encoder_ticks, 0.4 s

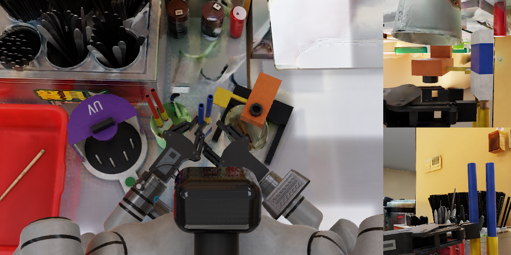R joints -30 110 -130 -97 -35 -38 35, 270 -10 207, 69 73 2, 73 -69 0, 49. L joints 15 -97 158 103 -40 40 -153, 279 21 255, 78 -61 12, 62 79 0, 11. Camera -62 38 1220, 33 0 -95, -1 -100 0
1702,3294,570,944,1646,1612,2449,49,2223,949,3845,3224,1592,2509,308,11

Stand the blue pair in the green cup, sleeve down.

1632,3139,553,704,1634,1724,2527,50,2223,949,3845,3224,1592,2509,308,0
